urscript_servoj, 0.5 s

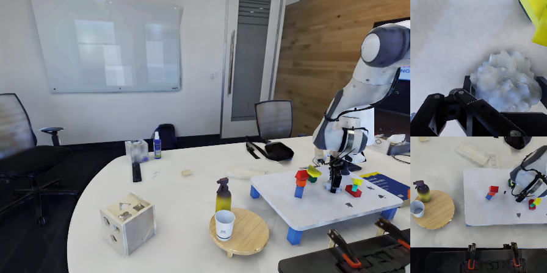R joints -8 42 -13 -121 24 162 89, 501 -229 108, 1 -1 -100, 75 -66 1, 77. Camera -146 612 662, 90 -28 -34, -29 -96 3
servoj([-0.1480, 0.7355, -0.2254, -2.1191, 0.4240, 2.8282, 1.5567])
rq_move(33)

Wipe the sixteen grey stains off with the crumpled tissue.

servoj([-0.2145, 0.5775, -0.1260, -2.4609, 0.4575, 3.0132, 1.3881])
rq_move(148)
